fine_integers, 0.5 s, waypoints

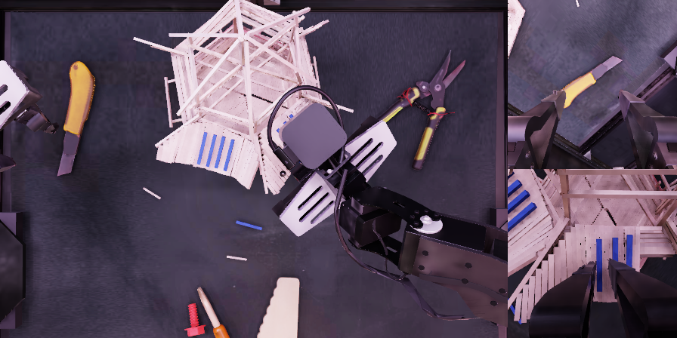R 188 -52 167, 47 44 -76, 69 -73 0, 8. L 188 273 196, -1 -2 -100, -64 77 -1, 56. Camera 146 -8 698, 2 1 -100, -1 -100 -1
18823,-5189,16730,-25402,-10140,-9317,760,18820,27276,19565,10653,-29333,291,5643

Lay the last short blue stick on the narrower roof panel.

11382,-7530,22199,-24882,-11874,-8166,2976,18821,27275,19566,10655,-29334,294,5725
